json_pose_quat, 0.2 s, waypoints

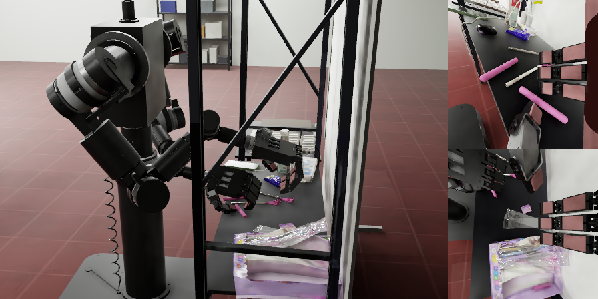R 542 -133 234, 46 78 -42, 56 -62 -55, 42, tips -25 92 160, -31 133 161, -37 155 138, -35 175 112. L 400 42 16, 33 -50 -80, -90 -42 -10, 41, tips -23 -99 156, -29 -139 155, -38 -160 132, -37 -177 104. Camera 518 -1775 925, -10 93 -34, 99 10 0
{"right": {"position": [0.542, -0.133, 0.234], "rotation": [0.402, -0.827, -0.163, -0.359], "gripper": 0.042, "thumb": [-0.025, 0.092, 0.160], "index": [-0.031, 0.133, 0.161], "middle": [-0.037, 0.155, 0.138], "ring": [-0.035, 0.175, 0.112]}, "left": {"position": [0.400, 0.042, 0.016], "rotation": [0.126, 0.793, -0.522, 0.289], "gripper": 0.041, "thumb": [-0.023, -0.099, 0.156], "index": [-0.029, -0.139, 0.155], "middle": [-0.038, -0.160, 0.132], "ring": [-0.037, -0.177, 0.104]}}

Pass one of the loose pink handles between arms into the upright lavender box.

{"right": {"gripper": 0.041, "index": [-0.031, 0.134, 0.162], "ring": [-0.034, 0.175, 0.113]}, "left": {"position": [0.400, 0.042, 0.015], "rotation": [0.137, 0.792, -0.518, 0.291], "middle": [-0.039, -0.159, 0.131], "ring": [-0.036, -0.178, 0.105]}}
